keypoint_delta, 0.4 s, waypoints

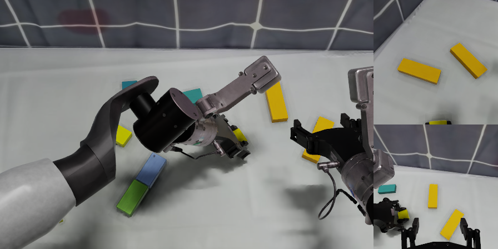R 214 693 345, -13 60 79, 99 2 15, 71. L 92 833 388, 50 82 28, 50 0 -87, 29. Camera 852, 0 90 45, 100 0 0

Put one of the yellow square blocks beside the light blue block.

L500475499494501510507501489
